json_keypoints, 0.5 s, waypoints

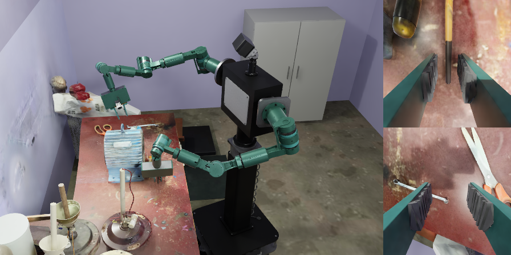R 586 -400 134, -19 19 -96, 98 -3 -20, 43. L 543 83 18, -12 -41 -91, -96 29 0, 24. Base. Head -19 52. Camera 959 1447 1306, -33 -75 -56, -91 41 0
{"right": {"points": [608.8, -422.5, 249.6, 555.2, -399.2, 140.2, 616.7, -401.0, 127.7]}, "left": {"points": [557.6, 131.8, 126.4, 521.9, 89.4, 17.8, 563.7, 76.6, 17.9]}, "base": [0.0, 0.0, 0.000], "head": [-0.326, 0.907]}

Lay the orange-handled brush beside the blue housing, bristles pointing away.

{"right": {"points": [608.6, -422.7, 249.6, 555.7, -399.3, 140.0, 616.0, -401.2, 127.9]}, "left": {"points": [556.7, 131.4, 126.4, 532.3, 85.5, 17.8, 551.4, 79.6, 17.9]}, "head": [-0.324, 0.905]}
